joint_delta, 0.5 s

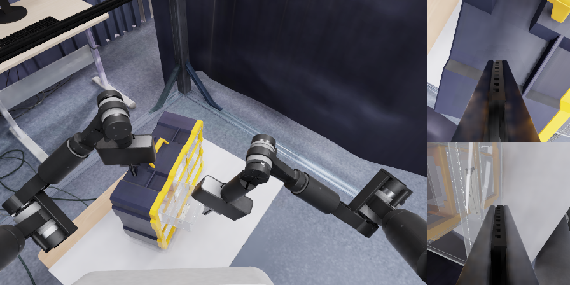R joints -41 81 36 -107 51 98 94, 397 -34 299, 15 38 -91, -33 -85 -41, 0. L joints -136 -93 141 -100 -42 126 -71, 503 178 351, 1 0 -100, 2 -100 0, 0. Camera 8 -25 1102, 62 -4 -78, -4 -100 2

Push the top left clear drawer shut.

R464450481473484396492500
